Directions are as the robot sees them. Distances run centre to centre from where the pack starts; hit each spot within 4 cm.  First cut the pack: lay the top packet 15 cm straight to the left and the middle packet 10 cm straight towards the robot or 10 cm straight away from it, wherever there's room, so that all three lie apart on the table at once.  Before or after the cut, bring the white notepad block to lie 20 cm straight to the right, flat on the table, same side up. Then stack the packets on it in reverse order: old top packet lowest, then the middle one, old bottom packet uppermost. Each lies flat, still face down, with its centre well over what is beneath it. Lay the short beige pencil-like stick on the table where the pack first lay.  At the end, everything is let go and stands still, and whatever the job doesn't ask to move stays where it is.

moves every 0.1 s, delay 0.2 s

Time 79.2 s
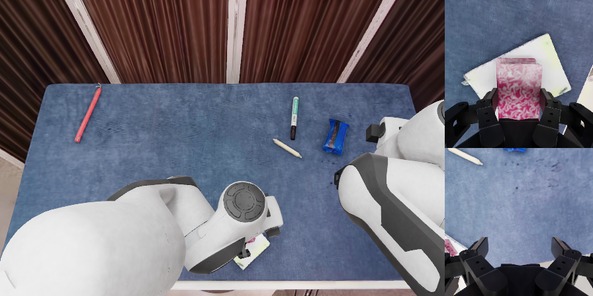C566 R575673303500600500598500482085e561553200 L508711286500600500526500403054e453560238

L504504506
L504502506
L504500506
L504500506
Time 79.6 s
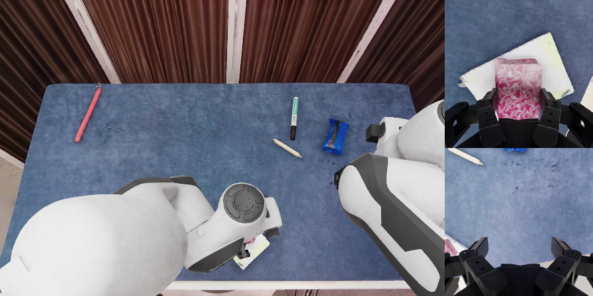C566 R575673303500600500598500482085e561553200 L508713286500600500526500404054e454561241

L504500506
L504500506
L504500505
L503500503
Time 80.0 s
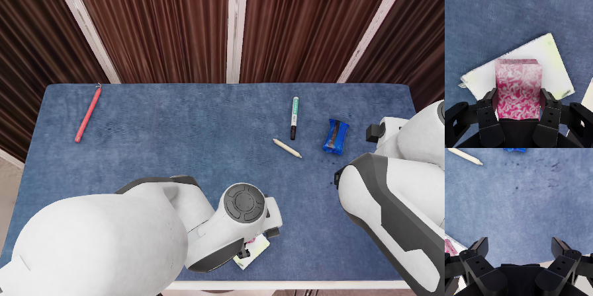C566 R575673303500600500598500482085e561553200 L508713286500600500526500404054e454561241

hold
hold
hold
hold
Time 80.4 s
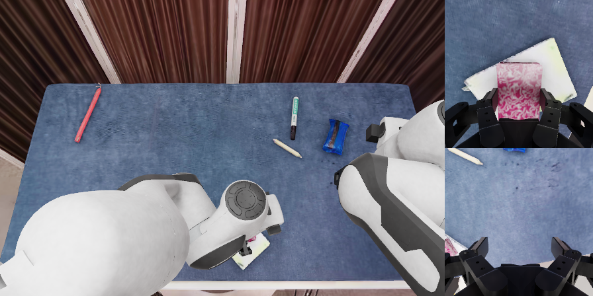C566 R575673303500600500598500482085e561553200 L509713287501600500526500404054e454562242

L499500499499500501531
L499500499500500501531
L499500499500500501531
L499500499500500501526
L498499500500500501514
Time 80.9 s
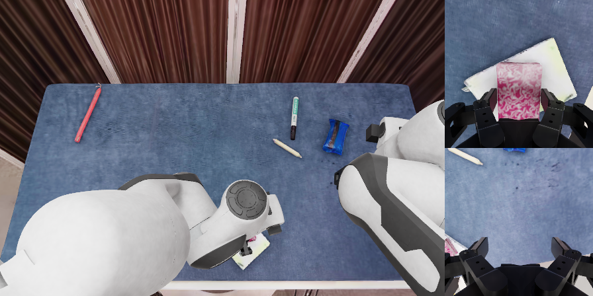C566 R575673303500600500598500482085e561553200 L509713287501600500526500403065e454562242

L498498501
L497497501
L497497501
L497497500
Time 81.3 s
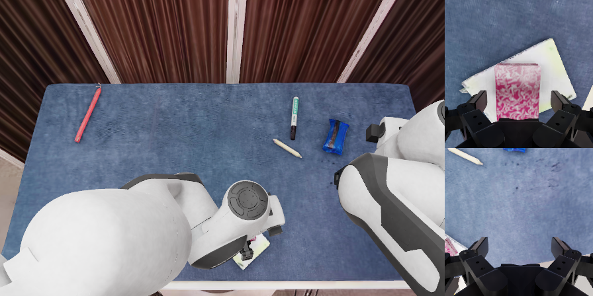C566 R575673303500600500598500482085e561553200 L510714287500600500526500403085e454562242

L497498500
L497498500
L497498500
L497497500
L497492500
L497487500
L497476500
L496466500
L491453500
L484445500
L481449500
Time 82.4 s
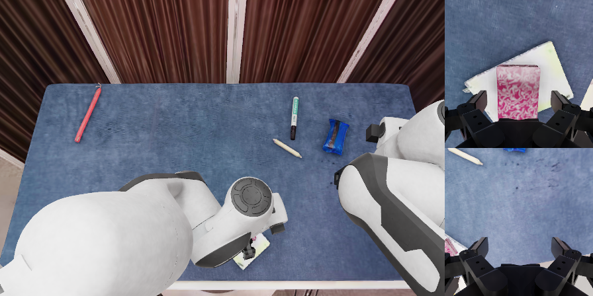C566 R575673303500600500598500482085e561553200 L511711287500600499527499404085e454561240

L470454499
L460459497
L452463495
L459472495
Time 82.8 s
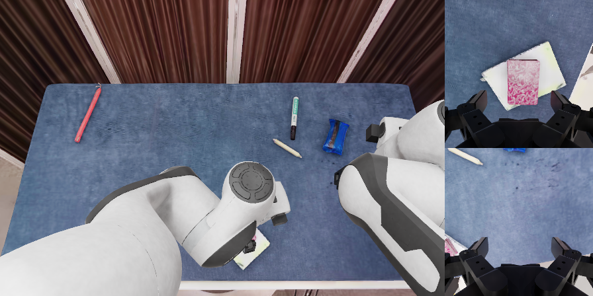C566 R575673303500600500598500482085e561553200 L508697289500600499527499404085e450556228

R499501503500497500500 L455478496
R497503505500495500500 L452484495
R496504508500492500500 L445487496
R498504508500493500500 L454489495
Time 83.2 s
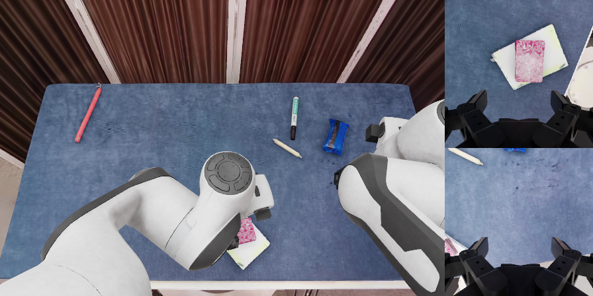C566 R575673303500600500598500483085e561553200 L499690290499600499527500404085e447553217

R497508512500490500500 L453490495
R496512517500488500500 L452492495
R495515521499485500500 L448493495
R496515519499488500500 L456493494
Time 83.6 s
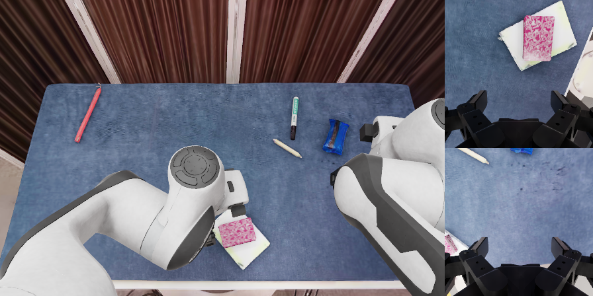C566 R573673304500600501599500490085e561552201 L486688292498600499526500404085e444553211

R495518526498488500500 L455493494
R493520532498486500500 L454493494
R491523538498484500500 L449493494
R493521533498488500500 L458493493
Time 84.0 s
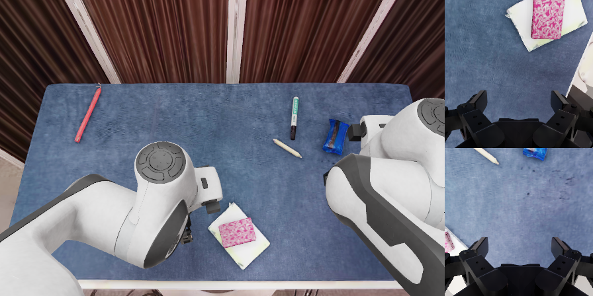C566 R570675307500600502600500502085e561552205 L474688293498600499527499404085e442552208

R492522535498488500500 L457493493
R491523536498486500500 L455493494
R489524539498484500500 L450493494
R491521533498488500500 L458494494
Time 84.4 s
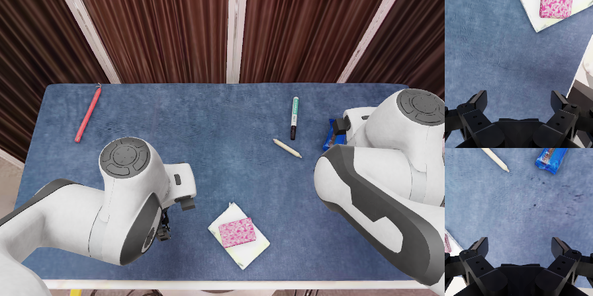C566 R567679314500600502599500514085e562553214 L463687294499600499527499404085e440552205

R490522534498488500500 L456494493
R489523536498486500500 L454494493
R488525539498484500500 L449494494
R490522533498488500500 L459494493
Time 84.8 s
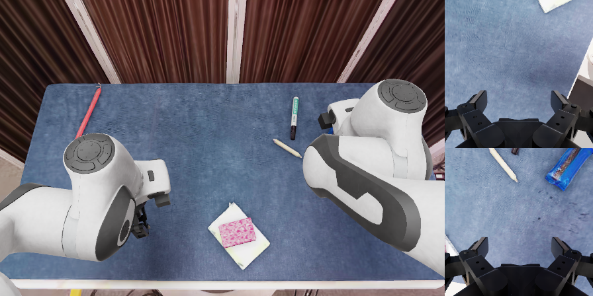C566 R564683320500600501597499524085e561553222 L452687295500600499528499404085e439552204

R490524534498488500500 L458494493
R489526535499486500500 L457494493
R488527538499484500500 L452493493
R491524532499487500500 L462493493
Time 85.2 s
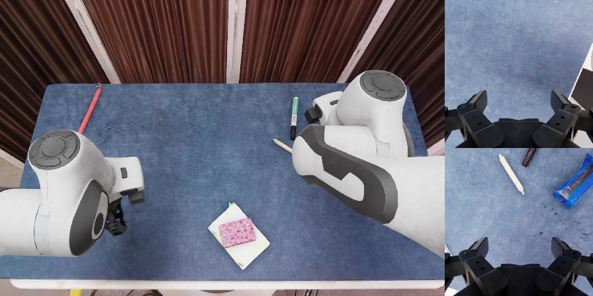C566 R560687327500600501593499538085e560556232 L438686296500600499528499404085e437552204

R491527533498487500460 L461493495
R491529533499486500460 L460492496
R490532536499484500460 L455492498
R492528530499487500460 L463493498
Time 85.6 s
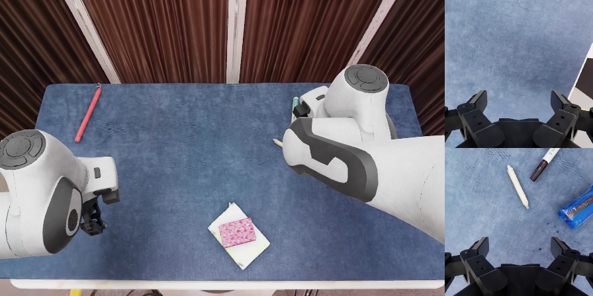C566 R556691333500600501588499548083e560558239 L428686296500600499528499404085e436552204

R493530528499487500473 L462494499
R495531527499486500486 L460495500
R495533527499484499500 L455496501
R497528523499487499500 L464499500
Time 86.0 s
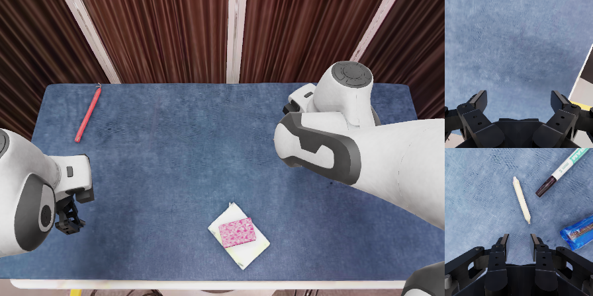C566 R553697339499600501581500559029e559562247 L415684296499600500528500404085e435552204

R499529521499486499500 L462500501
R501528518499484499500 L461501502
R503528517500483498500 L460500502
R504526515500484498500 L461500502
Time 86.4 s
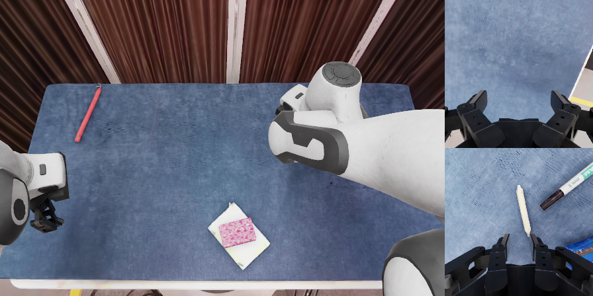C566 R550703343499600500573501568028e559566253 L403683297499600501528501404085e433552206

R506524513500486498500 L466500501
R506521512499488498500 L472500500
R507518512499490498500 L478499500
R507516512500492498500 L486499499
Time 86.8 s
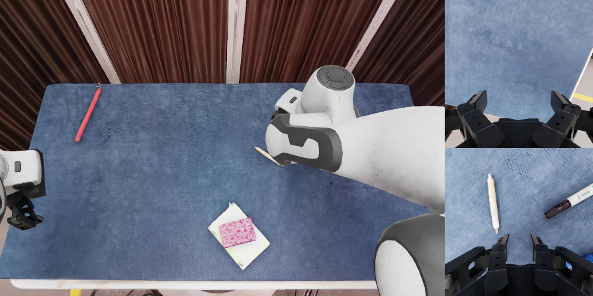C566 R549707344499600500565501576028e559568256 L393683298499600501528501404085e431552210

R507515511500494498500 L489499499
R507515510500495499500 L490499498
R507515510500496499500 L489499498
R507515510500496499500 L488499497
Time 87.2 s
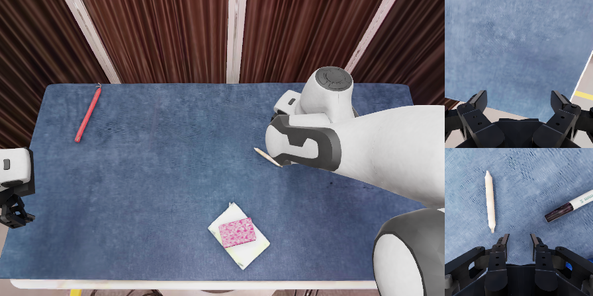C566 R549708345499600500560500580028e559569257 L387683299499600500528500404085e430553212

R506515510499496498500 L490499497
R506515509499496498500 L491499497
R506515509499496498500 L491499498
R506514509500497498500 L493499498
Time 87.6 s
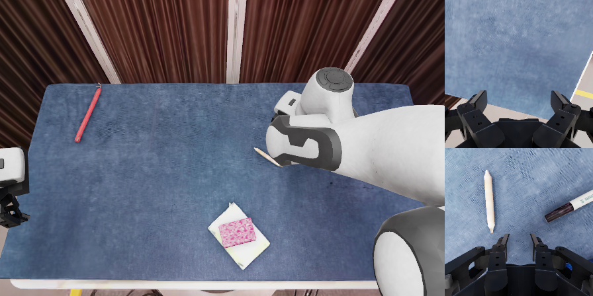C566 R549709345499600500560501580028e559569258 L385683299499600500528500404085e429553213

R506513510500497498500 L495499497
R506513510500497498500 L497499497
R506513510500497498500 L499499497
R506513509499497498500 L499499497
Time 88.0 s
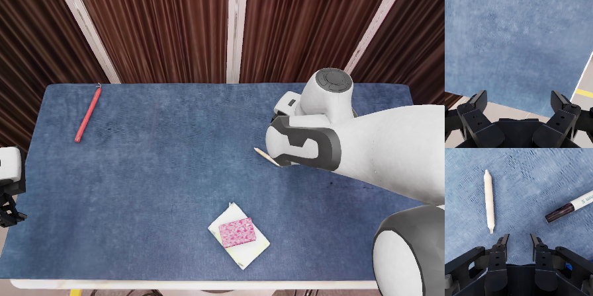C566 R549710345499600500560501580028e559570258 L383683299499600500528500404085e429553214

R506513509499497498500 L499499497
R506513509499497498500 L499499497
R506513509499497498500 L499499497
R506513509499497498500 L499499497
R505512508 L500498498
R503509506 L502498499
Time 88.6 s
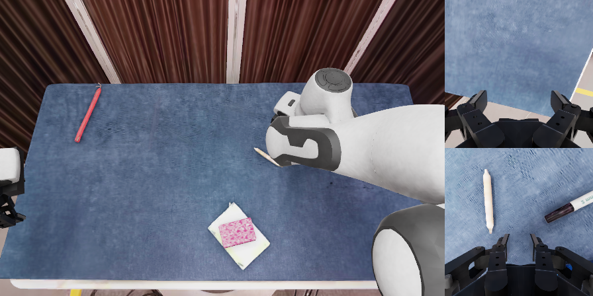C566 R550710345499600500559500580028e559570258 L382683299499600500527500404085e429553214

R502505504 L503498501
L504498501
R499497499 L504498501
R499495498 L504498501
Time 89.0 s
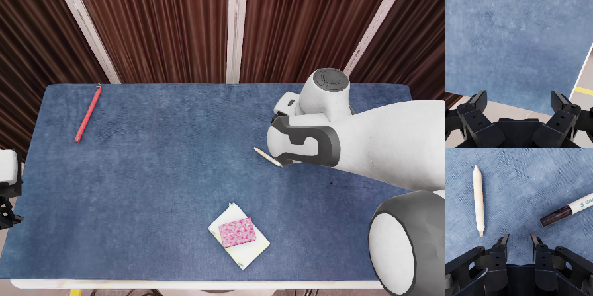C566 R551714347500600500558500582028e560573262 L381683298499600499526500403085e428553214

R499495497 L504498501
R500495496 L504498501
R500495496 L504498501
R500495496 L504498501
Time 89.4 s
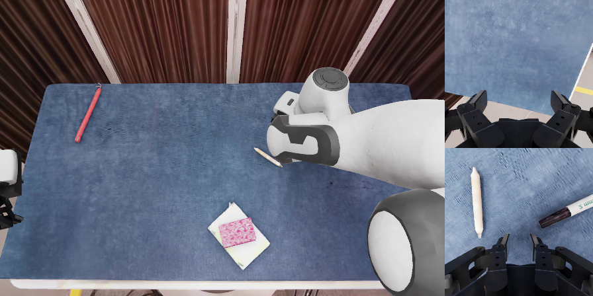C566 R551714348500600500557500582028e560573262 L382683298499600499526500403085e429553214

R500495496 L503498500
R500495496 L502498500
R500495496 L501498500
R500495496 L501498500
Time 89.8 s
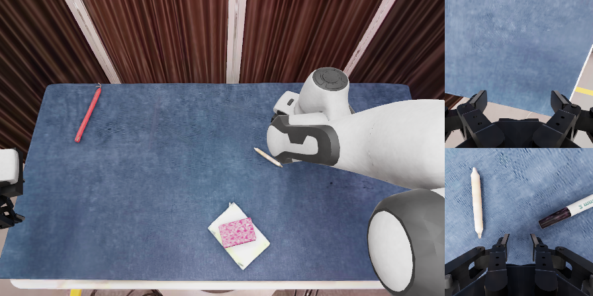C566 R551714348500600500557500582028e560573262 L382683299499600499526500403085e429553214

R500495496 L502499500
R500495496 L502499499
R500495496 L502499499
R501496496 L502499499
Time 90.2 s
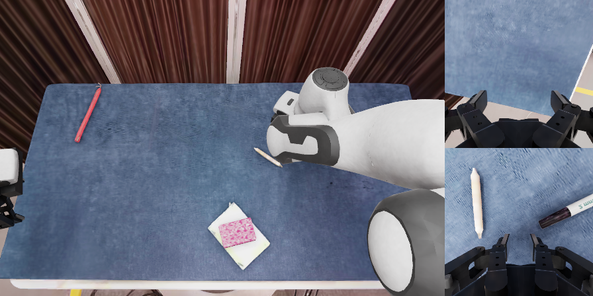C566 R551714348500600500558500582028e560573262 L382683299499600499526500403085e429553214

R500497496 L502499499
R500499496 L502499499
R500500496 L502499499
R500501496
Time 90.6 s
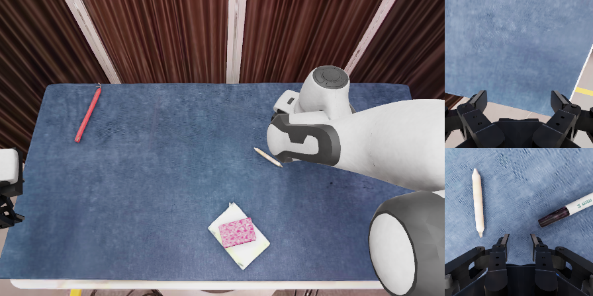C566 R551713348500600499558500581028e560573262 L382683299499600499526500403085e429553214

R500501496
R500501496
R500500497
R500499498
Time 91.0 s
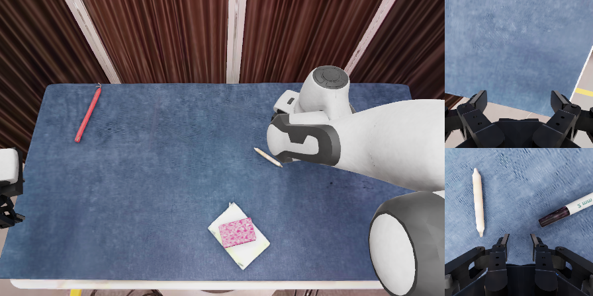C566 R551713348500600499558500581028e560573262 L382683299500600500526500404085e429553214

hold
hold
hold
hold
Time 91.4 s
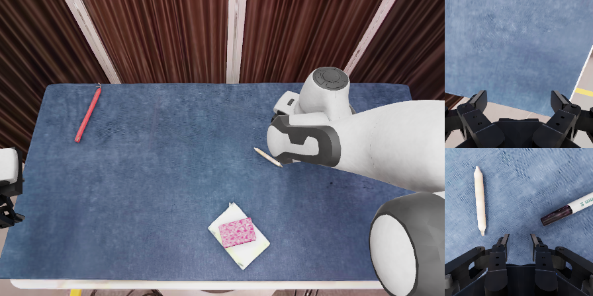C566 R551713347500600499558501581028e560573261 L382683299500600500526500403085e429553214

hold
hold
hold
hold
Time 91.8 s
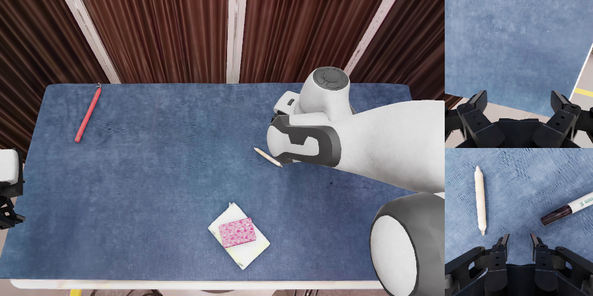C566 R551713347500600499558501581028e560572261 L383683298500600500526500403085e429553213

R495501499501500500540
R490501498501500500540
R480500496501500500540
R471500495501500500540
R465501493501500500533
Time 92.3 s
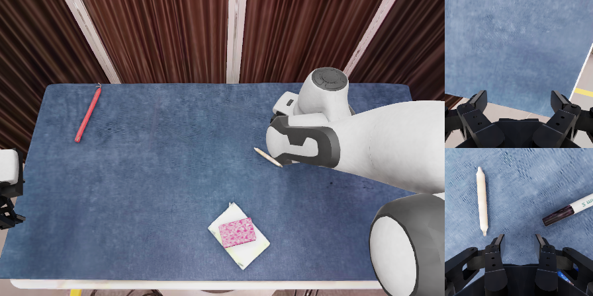C566 R550713346500600499558501581047e560572261 L383683298500600500526500403085e429553213

R465501493501500500521
R472502494501500501510
R478503496
R484504498
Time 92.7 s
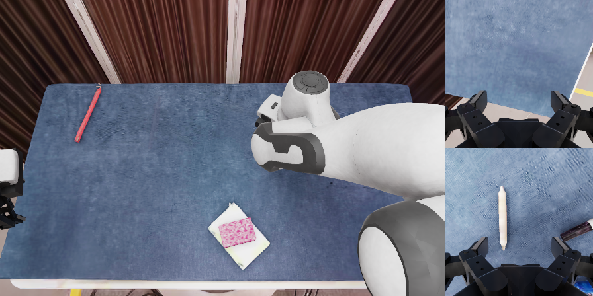C566 R541713344501600499558501581085e557572260 L383683298500600500526500403085e429553213

R486504499
R490504500
R492506500
R493508501
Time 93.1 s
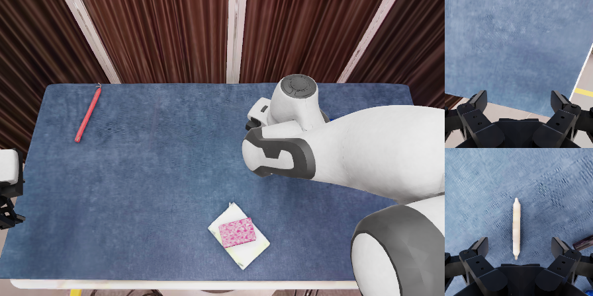C566 R534713342500600499558501581085e555572260 L383683298500600500526500403085e429553213

R494510501
R495511502
R496513504
R498513505501501500500
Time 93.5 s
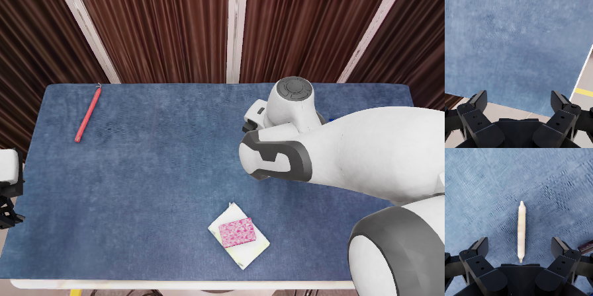C566 R533714341500600499558501581085e554572260 L383683298500600500526500403085e429553213

R498513505
R498513506
R498513506
R499512506
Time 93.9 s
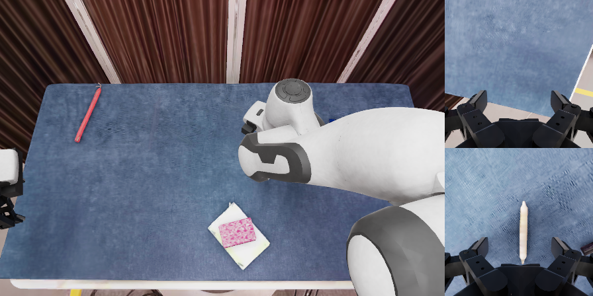C566 R532715341500600499559501581085e554572260 L383683298500600500526500403085e429553213

R499511506
R499510506
R499510507
R499510507
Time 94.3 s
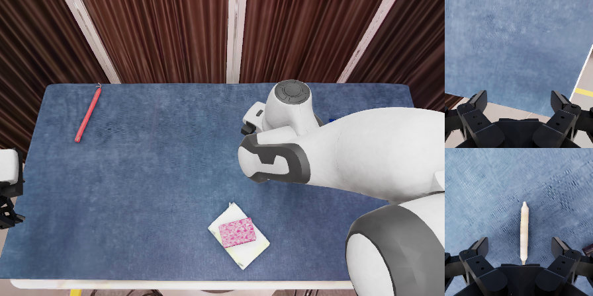C566 R532715340500600499559501581085e554572261 L383683298500600500526500403085e429553213

R499509506
R500508506
R500506506
R500506506
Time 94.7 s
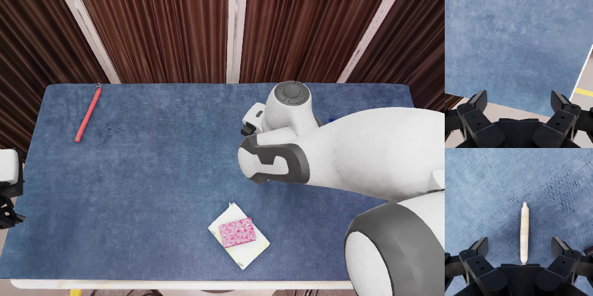C566 R532716340500600499559501581085e554573261 L383683298500600500526500403085e429553213

R500506507
R500506506
R500506506
R500506506
R500506506
R500506506
R500506506
R500504506
R499502506
R499501505
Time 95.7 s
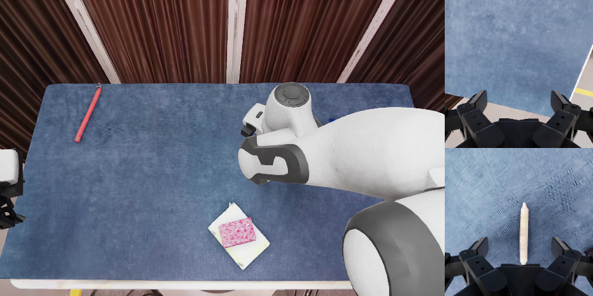C566 R532717341500600500559500581085e554573262 L383683298500600500526500403085e429553213

R499500505
R499500505
R500500505
R500500505
R500500504
R500500504
R499500504
R499500504
R499500504
R500500504
R500500504500500500460
R500500504500500500460
